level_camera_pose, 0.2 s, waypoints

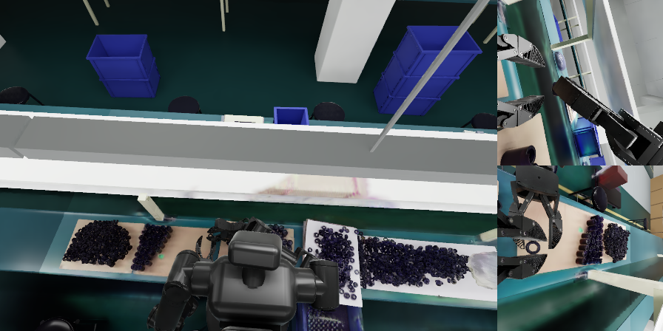R -187 1362 378, -77 64 5, 6 0 100, 22. L -208 1410 372, 6 0 100, 97 25 -5, 51. Camera 1545, 1 86 51, 100 -1 0
R453840344423564505506500600022 L448852343506500600597525495051

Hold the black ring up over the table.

R452841345423564505507501600012 L448852343505500600597525495050
